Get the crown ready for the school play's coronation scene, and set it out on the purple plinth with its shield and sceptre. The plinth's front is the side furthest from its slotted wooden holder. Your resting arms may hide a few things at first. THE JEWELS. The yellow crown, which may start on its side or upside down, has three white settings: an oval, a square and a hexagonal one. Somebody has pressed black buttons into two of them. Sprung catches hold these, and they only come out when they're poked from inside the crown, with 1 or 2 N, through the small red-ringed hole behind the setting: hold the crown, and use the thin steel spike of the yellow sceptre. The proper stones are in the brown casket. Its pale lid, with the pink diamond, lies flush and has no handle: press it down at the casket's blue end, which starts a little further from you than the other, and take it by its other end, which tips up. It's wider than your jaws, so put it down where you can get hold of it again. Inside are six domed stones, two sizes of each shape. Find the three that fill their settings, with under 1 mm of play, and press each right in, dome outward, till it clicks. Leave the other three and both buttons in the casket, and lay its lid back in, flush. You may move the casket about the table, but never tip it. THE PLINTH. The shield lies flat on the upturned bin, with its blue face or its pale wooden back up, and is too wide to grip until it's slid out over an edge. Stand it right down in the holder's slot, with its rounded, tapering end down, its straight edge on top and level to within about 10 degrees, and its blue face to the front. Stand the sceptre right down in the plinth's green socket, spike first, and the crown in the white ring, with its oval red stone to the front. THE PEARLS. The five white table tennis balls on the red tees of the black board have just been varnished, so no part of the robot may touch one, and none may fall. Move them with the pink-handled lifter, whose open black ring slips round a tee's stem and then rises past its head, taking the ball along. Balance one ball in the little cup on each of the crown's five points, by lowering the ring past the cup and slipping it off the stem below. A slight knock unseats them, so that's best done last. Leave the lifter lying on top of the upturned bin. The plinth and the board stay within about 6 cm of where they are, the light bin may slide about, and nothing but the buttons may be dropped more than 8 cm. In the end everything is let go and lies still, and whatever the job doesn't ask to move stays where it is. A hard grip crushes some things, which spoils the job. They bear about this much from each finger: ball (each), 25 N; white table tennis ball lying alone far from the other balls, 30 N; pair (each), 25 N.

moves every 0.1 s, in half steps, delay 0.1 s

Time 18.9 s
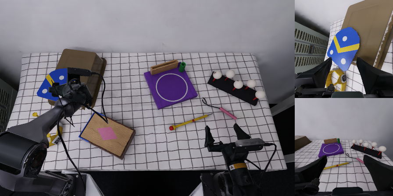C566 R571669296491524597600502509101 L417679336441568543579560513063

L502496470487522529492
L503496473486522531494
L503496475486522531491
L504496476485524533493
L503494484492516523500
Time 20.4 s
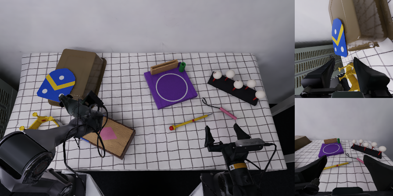C566 R571669296491524597600502509101 L420683325432551552541586469050

L503496503501502507500
L500496504
L500496504
L501496503
L503496503
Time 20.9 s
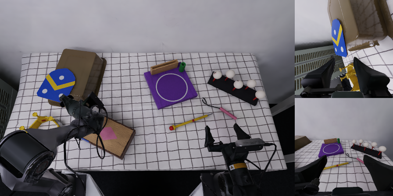C566 R571669296491524597600502509101 L420683325431550552538587468050

L503496503
L501496503
L501498503
hold
hold
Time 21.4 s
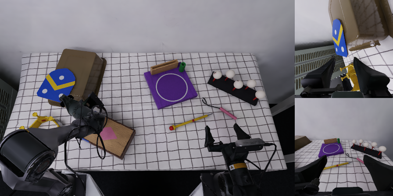C566 R571669296491524597600502509101 L420683326431549553538587469050

hold
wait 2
L487510509501498498500
L475520517501496498500
L467528525
L467534529
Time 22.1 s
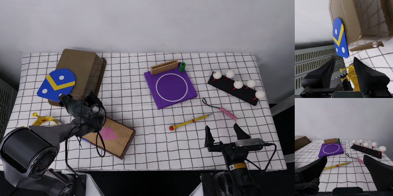C566 R571669296491524597600502509101 L416685328429548552538588470050

L472532529
L473528525
L479522521
L481520518
L490516513498500495480
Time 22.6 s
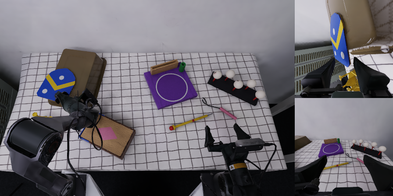C566 R571669296491524597600502509101 L410689332429548552538588470050

L497512507498500495480
L501508503500500496491
L500506500
L501506498
L501506498
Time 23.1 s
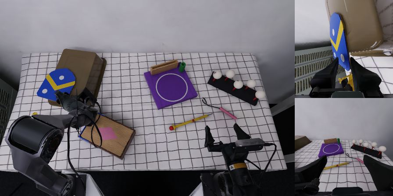C566 R571669296491524597600502509101 L410690333430549552539587471031

L499492497497500497494
L498474499499500497494
L496460500498500499492
L495450502501498498494
L494448504501500498492
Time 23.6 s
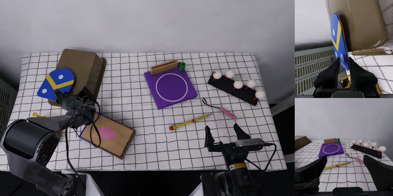C566 R571669296491524597600502509101 L410686334430550552539587469020

L491448505501500498495
L490450507500500500493
L490450508500500500495
L487452509501500498495
L485452509
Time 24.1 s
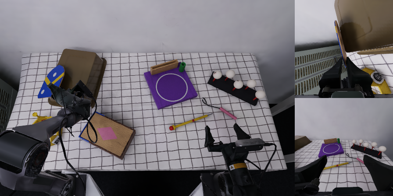C566 R571669296491524597600502509101 L407676336430550551539587470008

L491466505501500498492
L498482504500500500494
L503494499
L503496499
L503496499
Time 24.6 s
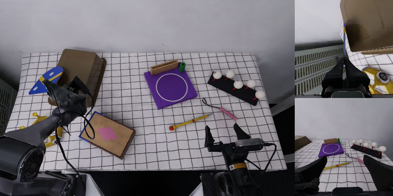C566 R571669296491524597600502509101 L406673336430550551540587470005

L503484499
L501472498
L501474498
L500480500
L498486499
L498488499
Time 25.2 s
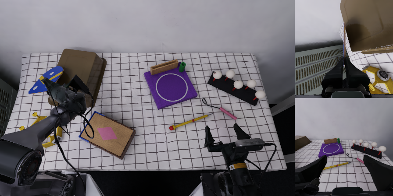C566 R571669296491524597600502509101 L406671336431551551540586468005

L498488499
L498488499
L496488498
L496492498
L498496499
hold
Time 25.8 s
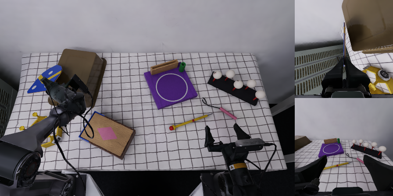C566 R571669296491524597600502509101 L406670336430550551540587470005

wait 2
L505478518509500495497
L511456534517500492497
L518426552530500487497
L522408563536498483497
L524406564539494478497
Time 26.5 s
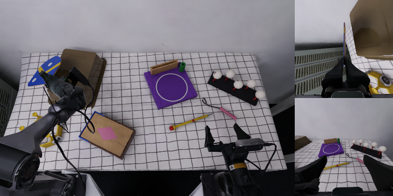C566 R571669296491524597600502509101 L409659344432546558544588482005

L522412558538492473497
L522428549535490467497
L520442544532488464497
L521458540528488462497
L524474539524486461497
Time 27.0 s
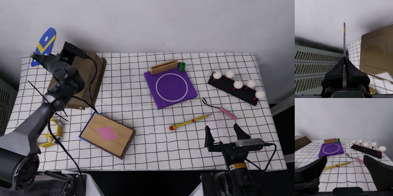C566 R571669296491524597600502509101 L414642354438544565563577509005

L527490537521486459497
L529498533519486458497
L532508532515488456497
L534512531514488454497
L537518530512488453497
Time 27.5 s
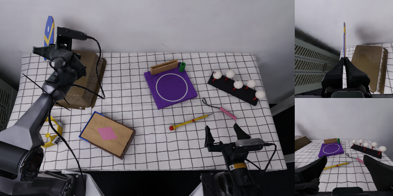C566 R571669296491524597600502509101 L420639360445552565581553526005

L540520529512488453497
L542524528510488454497
L544526529508486453497
L547526528506486452497
L548526526506488452497
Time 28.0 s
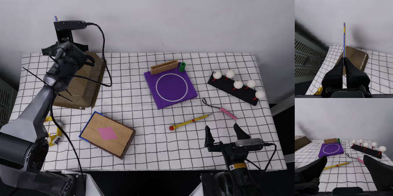C566 R571669296491524597600502509101 L429642365459565564590519539005

L551526523506488452497
L553526524504488451497
L557524526504488451497
L557524524504488451497
L558524522502486452497
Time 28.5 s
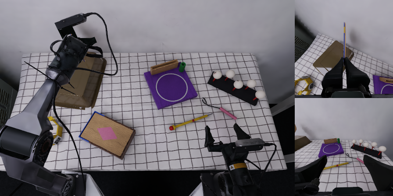C566 R571669296491524597600502509101 L439645367474574562588491547005

L560522523502486452497
L562520524500486452497
L564520523498488451497
L566520519498488451497
L566520519496486450497
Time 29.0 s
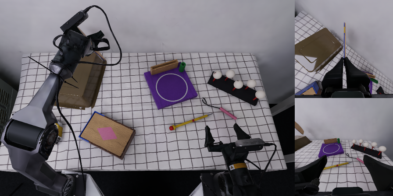C566 R571669296491524597600502509101 L451648369493581559575465557005

L564518518495486452497
L566516519495486452497
L564514518493486453497
L566512519491486452497
L567510517491486452497
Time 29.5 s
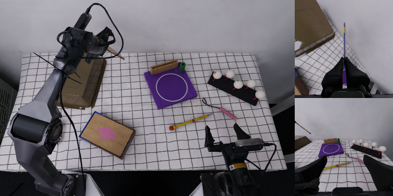C566 R571669296491524597600502509101 L464651371514583554554448567005

L566512514489484451497
L564510514488484453497
L566508514486484452497
L565504516486486452497
L564502514486486452497
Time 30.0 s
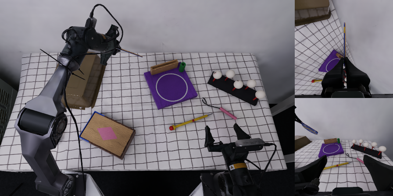C566 R571669296491524597600502509101 L479653371537580546525443578005

L562502513484484453497
L560500514483484455497
L559498516481484454497
L559498516481484454497
L558496513479484455497
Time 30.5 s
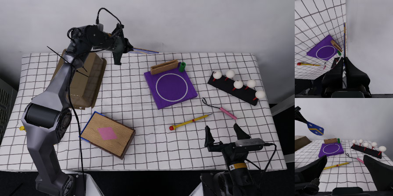C566 R571669296491524597600502509101 L490653371554574540503450587005

L555496514479484455497
L553494513476484456497
L553494515476484456497
L551492514476486456497
L549492513473486457497
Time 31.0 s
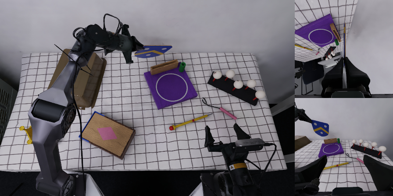C566 R571669296491524597600502509101 L501652372571562533482471594005

L546490514473486457497
L544490513471486458497
L540496514472486461497
L538502513473488462497
L526504512481490474497
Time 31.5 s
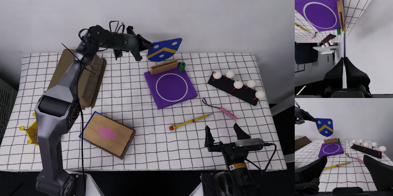C566 R571669296491524597600502509101 L508650373582549529471493595005

L514514513490492484497
L505524513495492491497
L502528514496494494497
L502528514499494497497
L502526514499494497497
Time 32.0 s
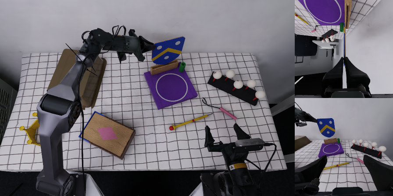C566 R571669296491524597600502509101 L510652373585545527469500595005

L502528516499494497497
L502526514500494496497
L502520514502494496497
L501516513501494498497
L501510513501494498497
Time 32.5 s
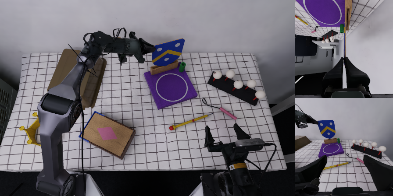C566 R571669296491524597600502509101 L510655373585545527469501595005

L501510513501494498497
L501510513501494498497
L501510513501494498497
L500508511
L501508507
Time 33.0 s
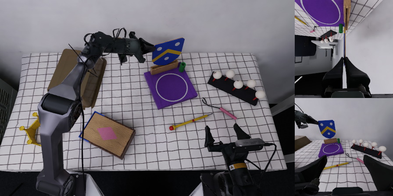C566 R571669296491524597600502509101 L510656374585544529467500595005

L501504503
hold
hold
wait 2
L491508505
L485516509503498499497
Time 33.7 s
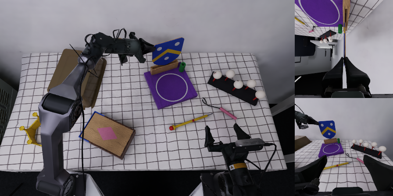C566 R571669296491524597600502509101 L510656375585544529467501594005

L490530507
L490540507
L493528506
L494538504
L495542502
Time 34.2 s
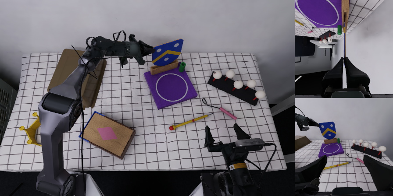C566 R571669296491524597600502509101 L510662375585543531466499594005

L498534499
L500520500
L500516500
L500514500
L500514500
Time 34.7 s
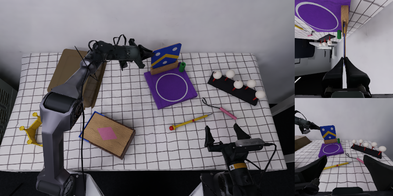C566 R571669296491524597600502509101 L509667375585543531466500594005

L501514498
L501516498
L500514500
L500510500
L500504500
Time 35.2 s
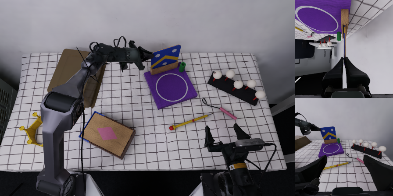C566 R571669296491524597600502509101 L509669375585543531466500594005

hold
hold
R500498500 L500502500499502502527
R500494500 L500502500499502502527
R500494500 L478492495500500500517
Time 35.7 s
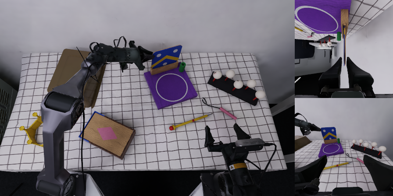C566 R571669296491524597600502509101 L509669375585543531466499594029

R500494500 L454484490
R488492503499496508500 L436478476498502504500
R475490506497490516500 L428468465500504504500
R460482511494484528490 L442486443502512516500
R450472515492482536490 L459510425500518529500
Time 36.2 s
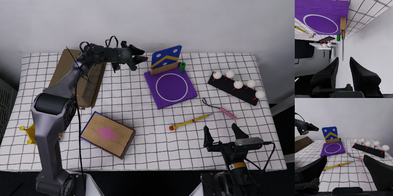C566 R567669296483527595598511515094 L498667370582548531466499594030

R461472513495486531495 L477518435499518526500
R458472514495488531493 L476524432498518528492
R453474516491486533493 L472528426499520530492
R458476514491488529500 L473524433499518526500
R454476514490488531493 L470526431498518528495
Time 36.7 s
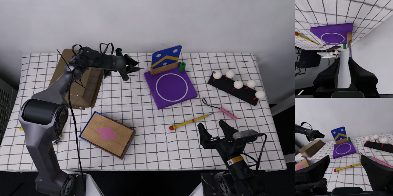C566 R559665298468528591593530523085 L492672359575562523476493597023

R449478516488488532493 L465528427499520530500
R454480514489490530500 L467524432498518528500
R451480515487490529492 L463524431498518530500
R445484515484490530493 L456526427499520530500
R448486514485490528500 L458522433498518528500
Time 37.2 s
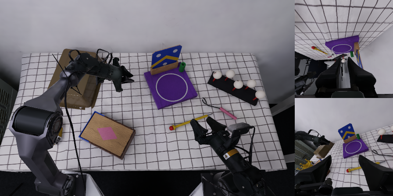C566 R547663301454530583581552526071 L484678346562577515489489599018

R444488512485490528492 L454524431498518530492
R438490511482490529492 L449524429497520531492
R442490511483490528500 L452522432498518530500
R439492510481492527492 L447522432498518530500
R430496505479490528492 L444522431498518530500
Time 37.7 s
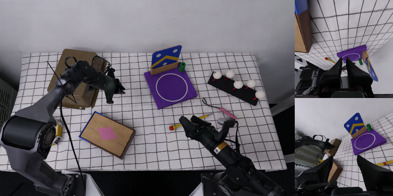C566 R535663302443532575568570522058 L475682334548587509503488599011

R433498503483488523500 L446518436497516527500
R428502500480490524492 L441518436498518530500
R421506495479488523492 L437518434497520531500
R424506494481490522500 L440516438498518530500
R425510490479492521491 L439516440496518529490
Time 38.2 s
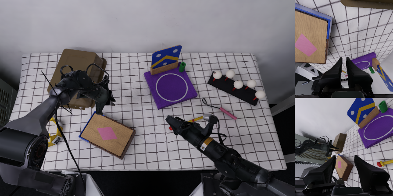C566 R522665301433534566556581516049 L465686324533594505515490598011

R422516484478490521491 L437514441498516530490
R422518482475492522500 L435514440498516530500
R422522478476492520494 L436512443498516530500
R421526471477492518494 L434510446498516530500
R422526469477492518500 L435510449498516528500
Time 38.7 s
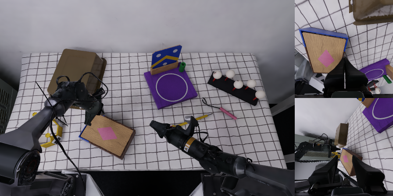C566 R505672295424537553546589502035 L453688312514599502528494596000

R444518479483496514500 L450506460497512521500
R448522474483496512500 L458504466496510518500
R446526469483496512500 L463502470497510516500
R447528467483496512500 L465502471497510516500
R455522473484498510500 L468502474496508514500
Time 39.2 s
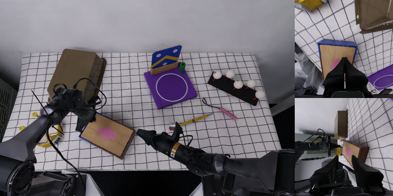C566 R494678289419538545539592492034 L446689307504600502535497594000

R466514483490498508500 L475502478497506512500
R473512486491498505500 L481500483497504507500
R478512486493498506500 L486500487498502505500
R479512484494498504500 L490500489
R482510487496498505500 L489500491
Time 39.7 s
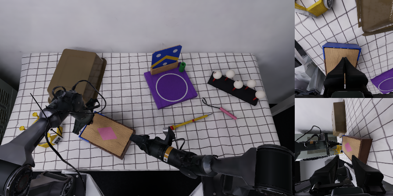C566 R490681285418539542537592487034 L445690306502600502536498593000

R483508490 L489500491
R484508491496500505500 L491498491
R486508492 L494500493
R486506492496500505500 L497500497
R491504496
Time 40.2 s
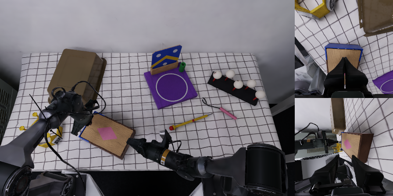C566 R487683283417539540536592485034 L444690305500600501537499593000

R494500499
R496500500
R496500500
R496500500
R496500500
